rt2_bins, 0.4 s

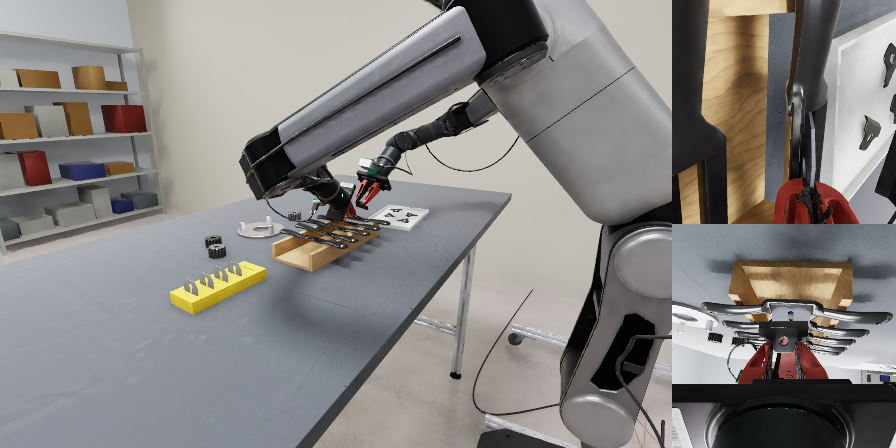R 379 -183 95, 19 75 -63, -98 17 -9, 22. L 380 -130 67, -5 -79 -61, -6 -60 79, 1. Camera -85 760 353, 48 -82 -30, -86 -51 0

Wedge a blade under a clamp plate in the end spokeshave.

0 129 138 120 133 126 127 243 128 128 128 128 128 128 255
